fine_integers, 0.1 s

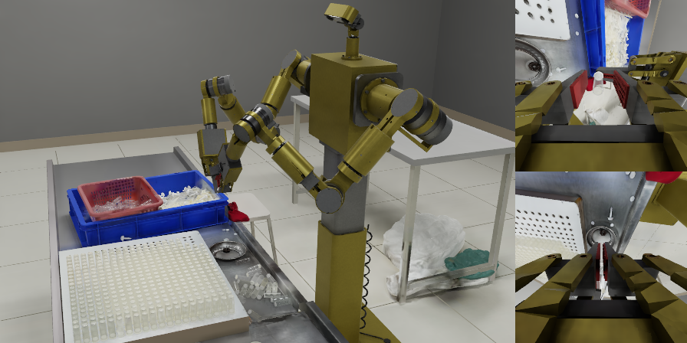R 469 -19 193, 4 48 -88, -99 -8 -9, 3. L 475 28 228, 0 -71 -70, 1 -70 71, 38. Camera 941 1679 894, -32 -88 -34, -94 34 0
46933,-1897,19330,-20148,18088,4215,342,47510,2816,22763,23471,119,-37,3782

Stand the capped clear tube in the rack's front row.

46869,-1600,19594,-18542,20474,5554,0,48151,3448,23248,23511,52,-78,3892
